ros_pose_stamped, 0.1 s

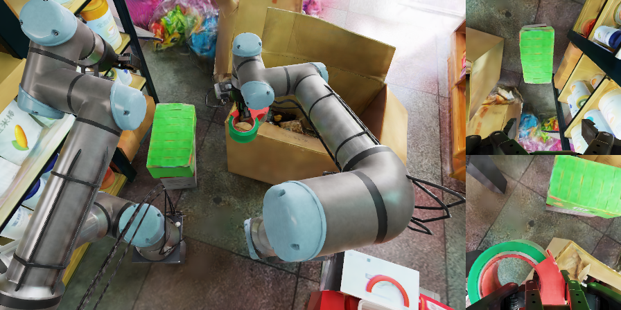R 388 -41 617, 0 0 -100, 97 23 1, 32. L 378 309 848, 52 0 -86, 2 100 1, 88. Camera -188 13 1421, 46 -3 -89, -1 -100 2
right_pose: {position: {x: 0.3879, y: -0.0411, z: 0.6170}, orientation: {x: 0.620, y: 0.784, z: 0.003, w: 0.001}}
right_gripper: {position: 0.0317}
left_pose: {position: {x: 0.3779, y: 0.3092, z: 0.8484}, orientation: {x: 0.010, y: 0.964, z: 0.004, w: 0.267}}
left_gripper: {position: 0.0876}

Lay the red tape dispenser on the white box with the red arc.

right_pose: {position: {x: 0.3494, y: -0.1478, z: 0.6192}, orientation: {x: 0.689, y: 0.724, z: 0.000, w: -0.001}}
right_gripper: {position: 0.0004}
